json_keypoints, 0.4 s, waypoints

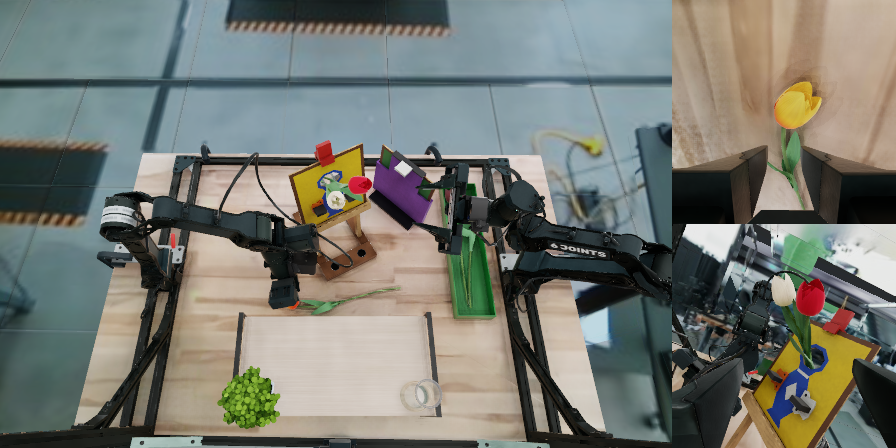R 76 -158 300, -1 98 22, 91 -8 41, 69. L -46 112 61, -40 -27 -88, 91 3 -42, 26. Camera -311 7 1040, 42 1 -91, 1 -100 0
{"right": {"points": [77.2, -275.5, 273.5, 35.1, -154.8, 281.7, 116.3, -162.0, 318.1]}, "left": {"points": [2.3, 144.3, 166.3, -25.2, 112.8, 51.6, -66.4, 111.6, 70.8]}}

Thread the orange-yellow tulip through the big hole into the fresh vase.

{"right": {"points": [77.2, -275.4, 273.4, 34.9, -154.7, 281.3, 116.7, -161.9, 318.1]}, "left": {"points": [-9.9, 120.9, 122.8, -44.9, 88.7, 10.3, -85.0, 87.5, 32.4]}}
